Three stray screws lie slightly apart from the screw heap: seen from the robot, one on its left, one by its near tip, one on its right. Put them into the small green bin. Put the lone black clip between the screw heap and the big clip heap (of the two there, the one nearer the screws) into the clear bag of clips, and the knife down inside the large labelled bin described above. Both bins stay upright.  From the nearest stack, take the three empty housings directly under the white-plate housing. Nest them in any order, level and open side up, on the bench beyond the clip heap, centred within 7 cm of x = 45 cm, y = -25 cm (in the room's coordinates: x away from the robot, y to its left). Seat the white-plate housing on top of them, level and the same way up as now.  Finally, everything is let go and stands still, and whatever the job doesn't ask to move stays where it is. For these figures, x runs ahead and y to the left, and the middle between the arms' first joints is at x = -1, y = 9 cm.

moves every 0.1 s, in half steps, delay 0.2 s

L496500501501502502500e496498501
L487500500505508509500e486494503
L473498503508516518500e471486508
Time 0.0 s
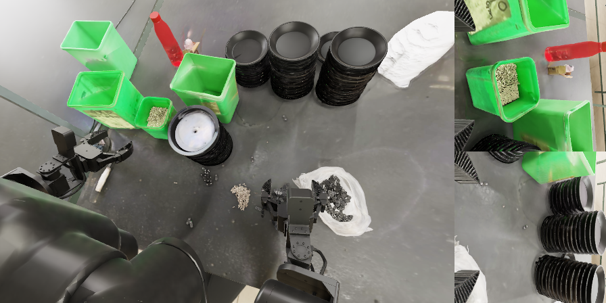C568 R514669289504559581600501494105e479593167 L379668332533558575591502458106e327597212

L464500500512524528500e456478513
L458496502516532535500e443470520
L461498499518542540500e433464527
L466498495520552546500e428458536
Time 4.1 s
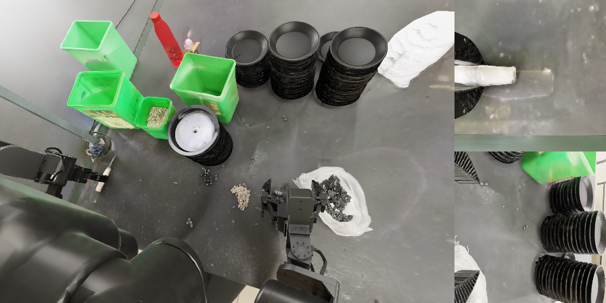C568 R514669289504559581600501494105e479593167 L333713305503600509405500533026e295570302

L501448502
L503436503
L506434506
L506436513
L506438513
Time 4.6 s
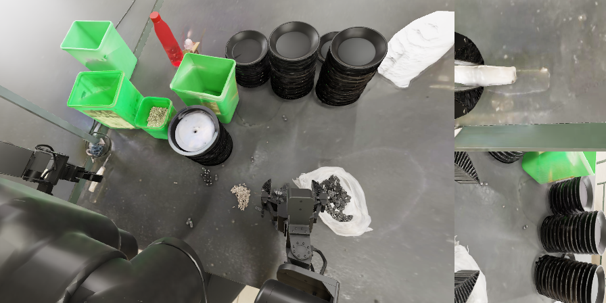C568 R514669289504559581600501494105e479593167 L332703304502600508406500533026e289566290

L504464511
L503488509
hold
hold
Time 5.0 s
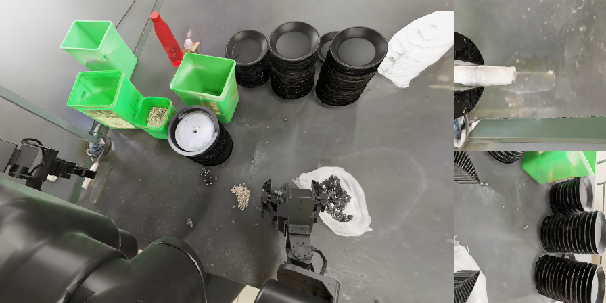C568 R514669289504559581600501494105e479593167 L332694306503600509405500533027e285564276

hold
L509484514503488497490
L520468527508476493490
L530454543514464491490
L532446550515458488490
L531446553514456487490
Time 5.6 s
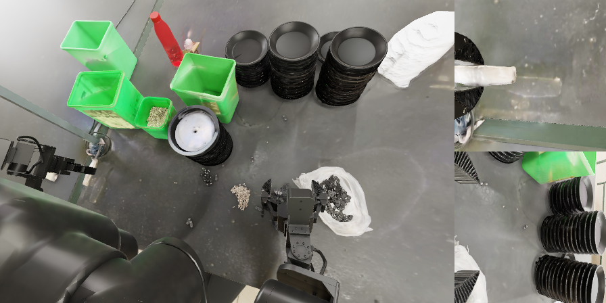C568 R514669289504559581600501494105e479593167 L335690309504599513402502521027e285564271

L527446552512454487490
L523448549512454487490
L523450549514456487490
L520454546512456485490
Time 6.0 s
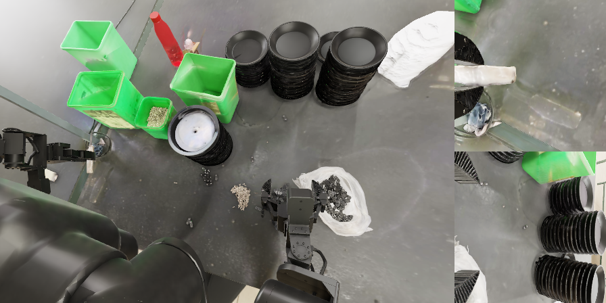C568 R514669289504559581600501494105e479593167 L340679318507597523401509489027e285565261

L521454543509456484490
L518454545512454485490
L519456544511454483490
L519458542511456482490
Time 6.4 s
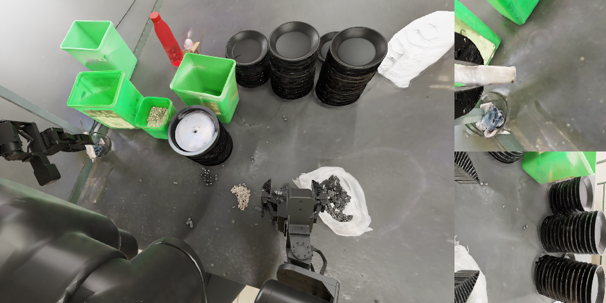C568 R514669289504559581600501494105e479593167 L344670328506594533411520460027e286569254

L518458545511456482490
L516460545511456482490
L518460547510458480490
L516460547510458480490
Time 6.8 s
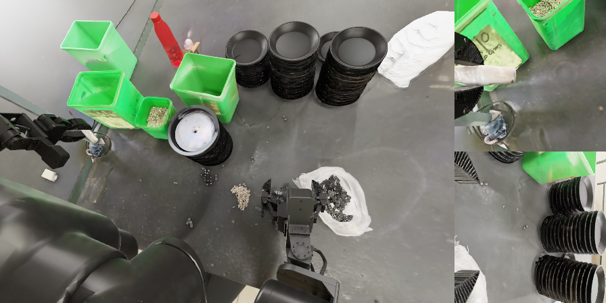C568 R514669289504559581600501494105e479593167 L346662337505591542431533435027e289576249

L515460550510458480490
L518462551511458477490
L516462554511458477490
L517464555510458475490
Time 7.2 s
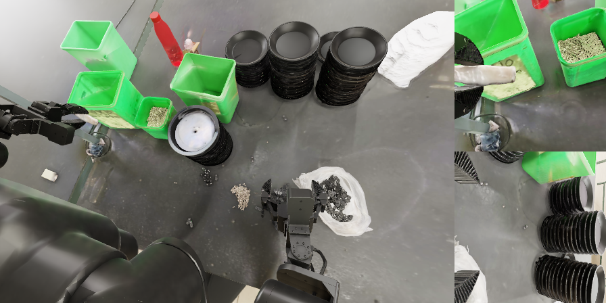C568 R514669289504559581600501494105e479593167 L348654346503587549459546421026e294588250

L517462560510458475490
L514466565509458476490
L516466571510458475490e570584561
L516470581509460478490e577578575
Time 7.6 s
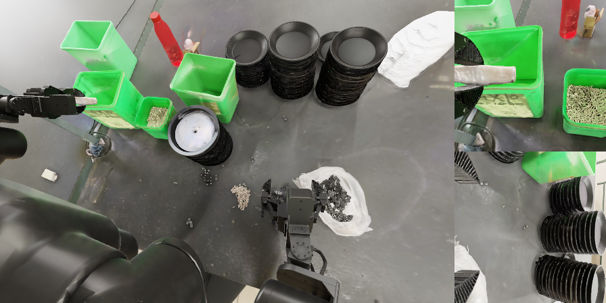C568 R514669289504559581600501494105e479593167 L350647357500584555493555417026e302603257

L517476587507462478490
L514482584505472483490
L514492571501482489490
L507502551496490495490
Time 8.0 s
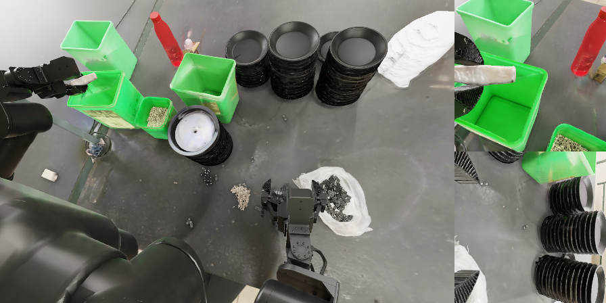C568 R514669289504559581600501494105e479593167 L351642373496581558524557422026e315617272

L505512534494494496490
L503530516490494495490
L504546505483494495490
L504566499477496493490e509498526
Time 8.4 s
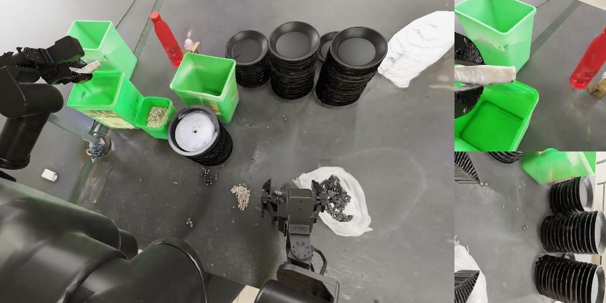C568 R514669289504559581600501494105e479593167 L352643382495583555532554422026e322619282

L501578497471494491490e508496529
L497582497470494493490
L499582496470496492490
L501582496471498491490
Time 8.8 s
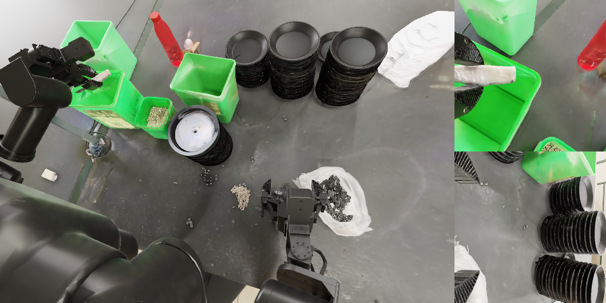C568 R514669289504559581600501494105e479593167 L353657382498592539537537415026e325620287

L497578497473498490490
L497576497475498490490e508496523
L496576495478498491490e506494523
L494574496482500491490
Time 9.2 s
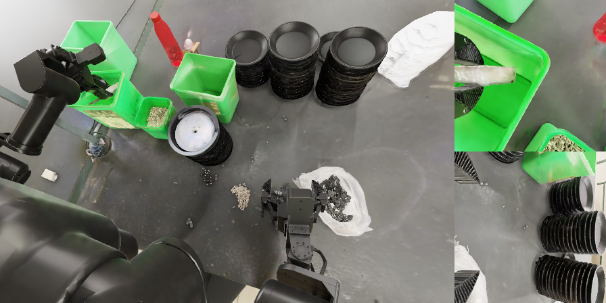C568 R514669289504559581600501494105e479593167 L353674380504598520540516410026e328620291

L496574495484500491490
L499566496488500489490
L501558497492500490490
L499550498495500491490
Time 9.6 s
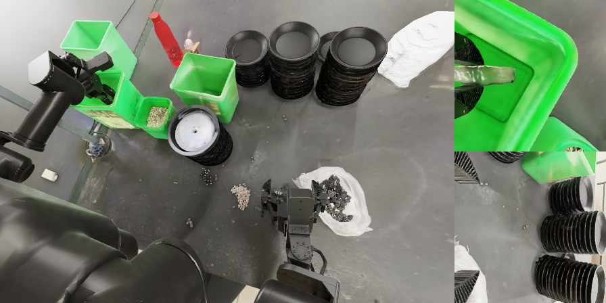C568 R514669289504559581600501494105e479593167 L352689379511599507541502409026e330620294

L501548497495502493490
L502542499498502494490
L504538499500500494490
L502520499501500496514
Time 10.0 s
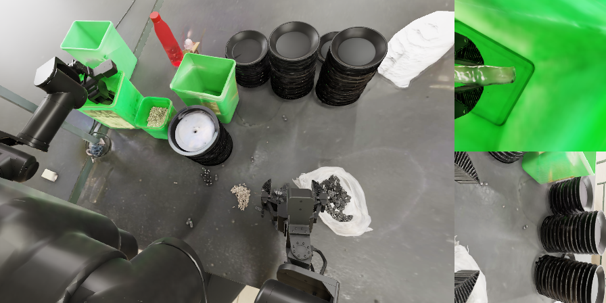C568 R514669289504559581600501494105e479593167 L352700378517599503539496408026e333620295

L500506500499500498513
L501500502500500500512
L500500500500500500505
hold
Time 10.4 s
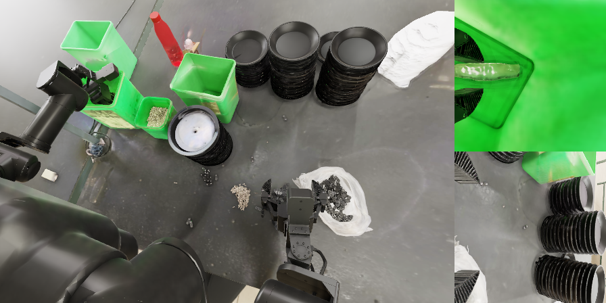C568 R514669289504559581600501494105e479593167 L352703378519598503539496408035e334621295

hold
hold
hold
hold
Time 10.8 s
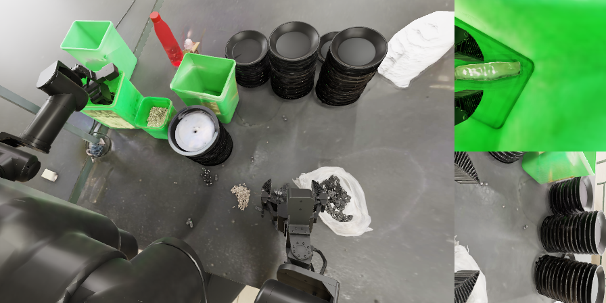C568 R514669289504559581600501494105e479593167 L352703378519598503539496408038e334621295

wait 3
L501474502499498504500
L499448503501498508500
L501420508508498512500
L498408507512498515500
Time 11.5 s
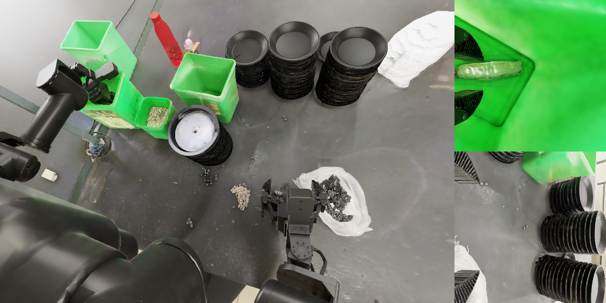C568 R514669289504559581600501494105e479593167 L352700378517598503540496408038e333621295

L505404507518500515500
L505404509522500514500
L506404506525502512500
L505404507530502513500
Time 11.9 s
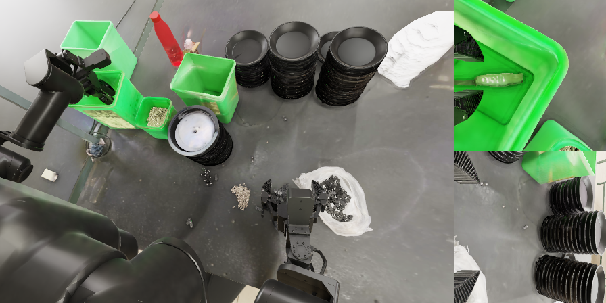C568 R514669289504559581600501494105e479593167 L352681380507599513542509410038e329619293

L506404504534504512500
L508406504534504512500e458478489
L505414502530504508500e458476494
L505420502530508508500
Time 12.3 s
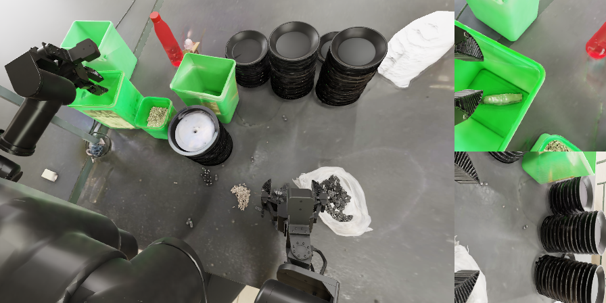C568 R514669289504559581600501494105e479593167 L352661382498594535539533414038e323618290

L501438502521506505500
L494450502514504504500
L481440513511502502500
L475428519510500503500
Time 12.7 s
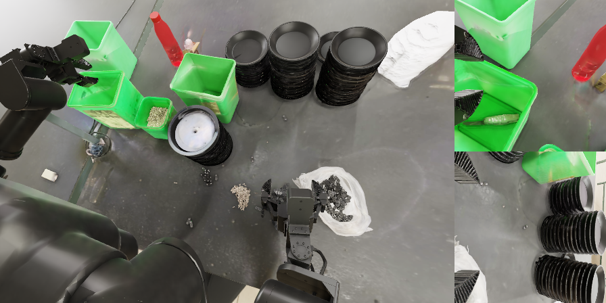C568 R514669289504559581600501494105e479593167 L353646383496586551533549420038e317614289

L476432521507500502500
L479440520509502501500
L489466510
L495488504
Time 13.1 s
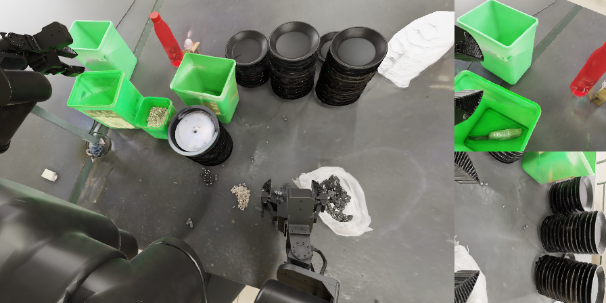C568 R514669289504559581600501494105e479593167 L349634386495583556532554422038e313610291

hold
hold
R490512495492488494492
R482524489483478489492
R472532486476470487483
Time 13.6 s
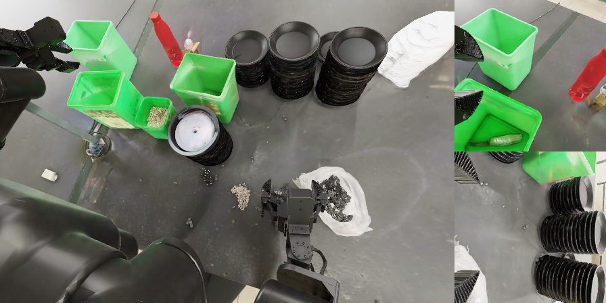C568 R514670289503560580600500496105e480593167 L348631387495582558532556423038e312609291

R468534486474466486487
R468534486474464486482
R468534486474464486487
R468534486476466485482
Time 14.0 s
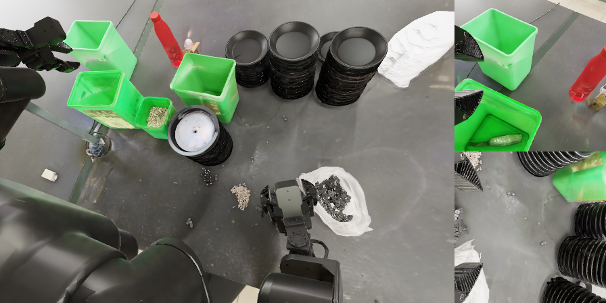C568 R510676286495572569598491517089e492590169 L348631387495582558532556423038e312609291

R466532488476466485487
R466534486474464486482
R467532490475464483487
R467532490475464483482
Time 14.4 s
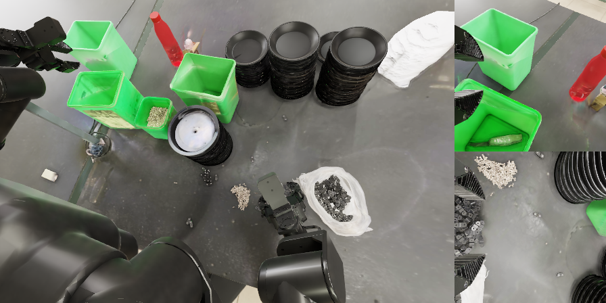C568 R504684282489585551590486542070e506588176 L348631387495582558531556423038e312609291

R464532489474464486487
R471530491476468487484
R475526494481470488489
R477524493483474489487
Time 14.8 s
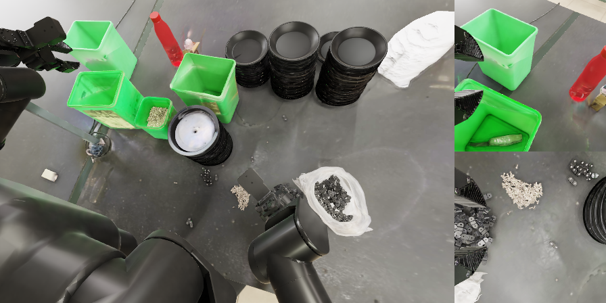C568 R498691279489594531575487565051e521588189 L348631387495582558531556423038e312609291

R480522492484476491491
R483522493484478491488
R485522494484480491492
R481522494484480491489
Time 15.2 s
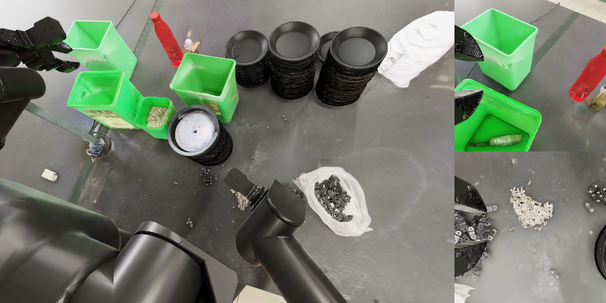C568 R494696277492598517561491579036e526592202 L348631387495582558531556423038e312609291

R481522494484478491492
R478522493484478491489
R483522493486480490492
R486514496492488496495
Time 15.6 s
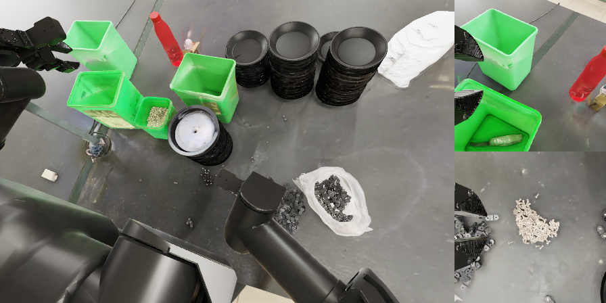C568 R491700275497600505548497588025e527598212 L348631387495582558531556423038e312609291

R496504501
hold
hold
hold
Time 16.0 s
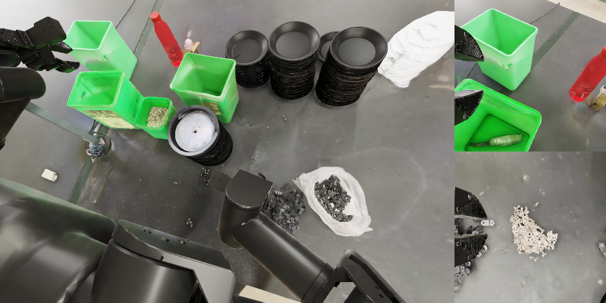C568 R489703274500600500542500591019e527601217 L348631387495582558531556423038e312609291

hold
R492510496500490500500
R483520493500480500500
R482528489497480499500
R487530494500486500500
R491532499500494500500
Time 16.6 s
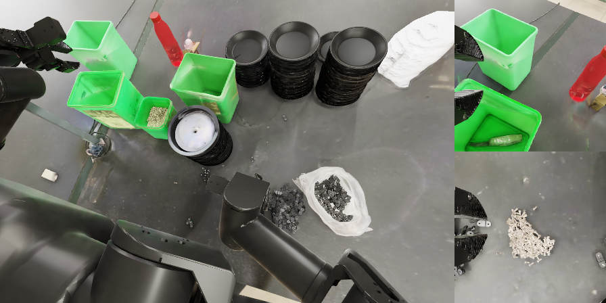C568 R487705274500600500534500594019e526601218 L348631387495582558531556423038e312609291

R497532497
R495528498
R497524499
R497516497501500502481
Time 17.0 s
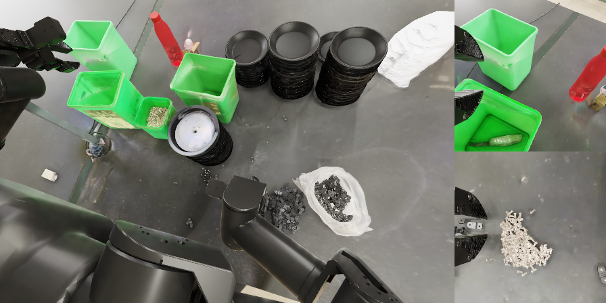C568 R486711273501600500530500595019e525603219 L348631387495582558531556423038e312609291

R497506499501500502481
R497500499500500500488
R500500500500500500492
R499500498500500500492
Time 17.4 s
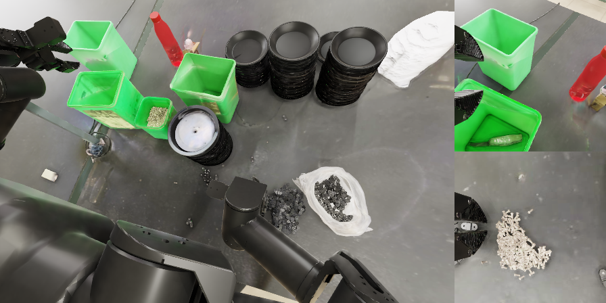C568 R486713273500600500530500595009e524604219 L348631387495582558531556423038e312609291

R497500499500500500492
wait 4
R504472501
R511446501
R521410505
R523386507
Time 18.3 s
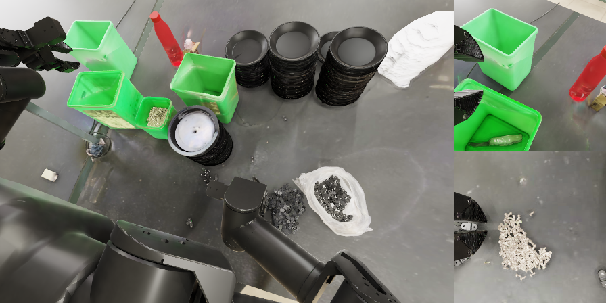C568 R486710272500600499530501595009e526602218 L348631387495582558531556423038e312609291

R532386512
R541396513
R560414513
R570428514
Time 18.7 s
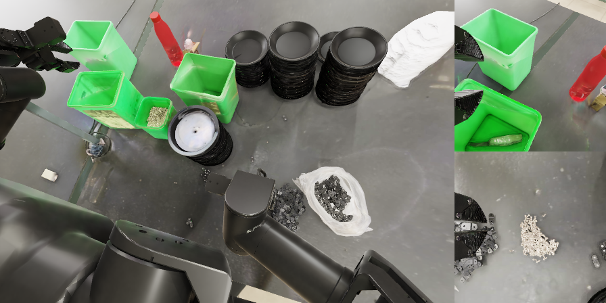C568 R492690273499600499530501595009e533589217 L348631387495582558531556423038e312609291

R589446518
R603458522
R624466523
R637470522
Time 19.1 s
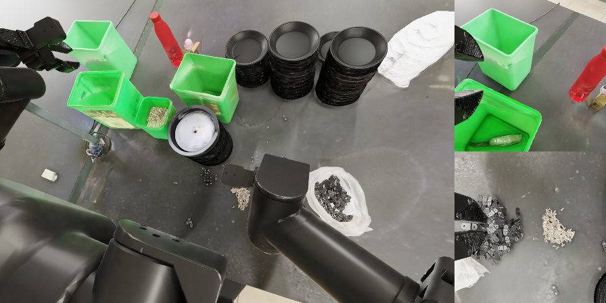C568 R505677274498600499530501595009e540569216 L348631387495582558531556423038e312609291

R636476521
R631480518
R606498514
R587514512501504497492
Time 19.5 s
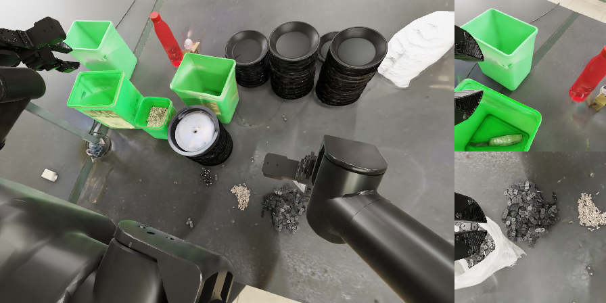C568 R529672278499600500529501596009e542551217 L348631387495582558531556423038e312609291

R558538508
R544554506
R524580502
R513596502
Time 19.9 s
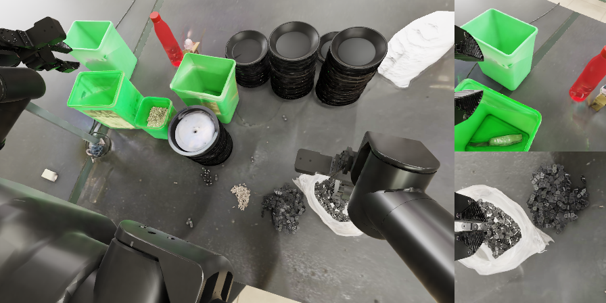C568 R545676280500600500530500595009e541554217 L348631387495582558531556423038e312609291

R500606500
R498606501
R496586501
R497566499
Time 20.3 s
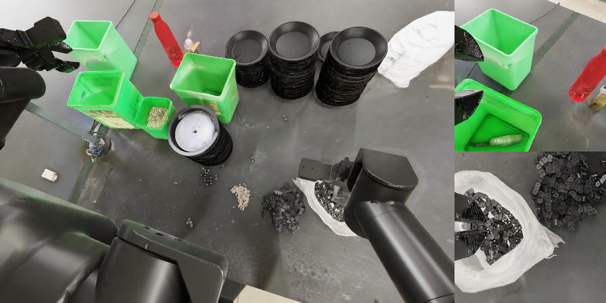C568 R548695281501600500530500595009e539574216 L348631387495582558531556423038e312609291

R501534502500500500514
R499512503500500500510
R501500504500500500508
hold
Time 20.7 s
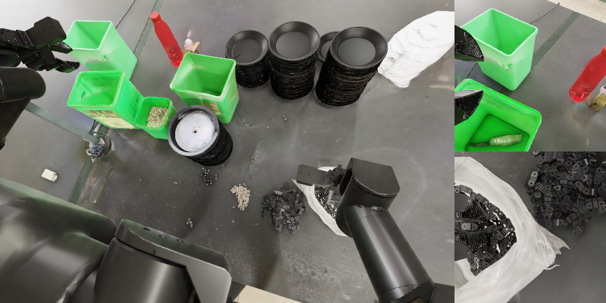C568 R548706280500600500530500595013e535585216 L348631387495582558531556423038e312609291

hold
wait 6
R500470500
R500442500
R503408503
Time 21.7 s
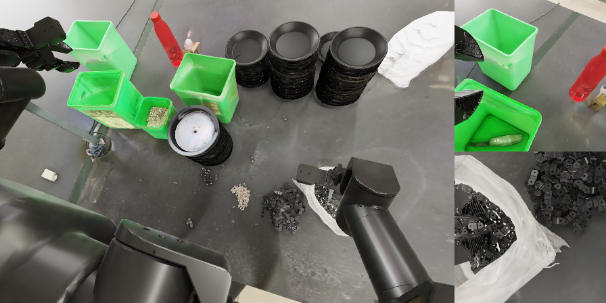C568 R548706280500600500531500595017e536584216 L348631387495582558531556423038e312609291

R500392500
R496390501
R489398499
R472420499
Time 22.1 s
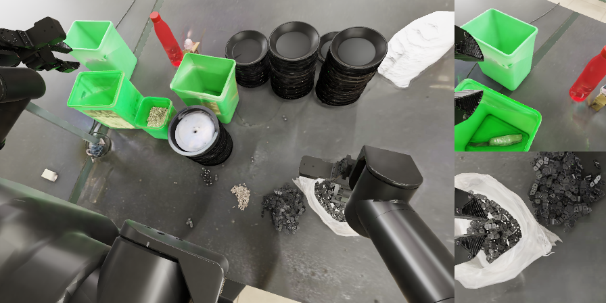C568 R548688281499600500532500595017e540568216 L348631387495582558531556423038e312609291

R462436500499496498500
R437458503500494500500
R428472506499494498500
R399492508500492500500
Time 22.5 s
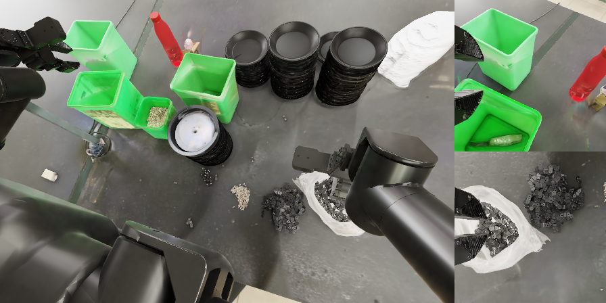C568 R541673281500600500530500595017e542551218 L348631387495582558531556423038e312609291

R379506510501492502500
R377518506499492504500
R391520508499494504500
R403532506501496504500
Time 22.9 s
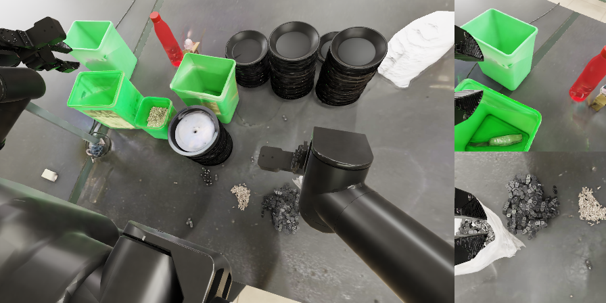C568 R523671283502600500525500597017e541559217 L348631387495582558531556423038e312609291

R405542506502496506500
R411562501499494504500
R417580504499492504500
R426598500497492503500
